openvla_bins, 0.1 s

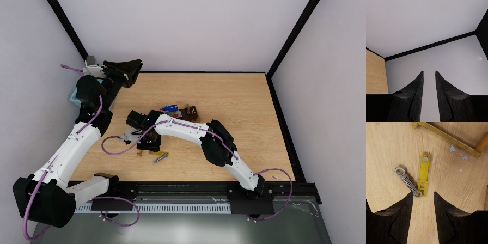R -135 124 831, -27 53 81, -2 -84 54, 30. L -163 -208 613, 38 -88 28, 11 -26 -96, 16. Camera 849, 0 -50 -86

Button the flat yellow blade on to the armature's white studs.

127 130 130 128 128 127 83 128 128 128 127 128 128 49
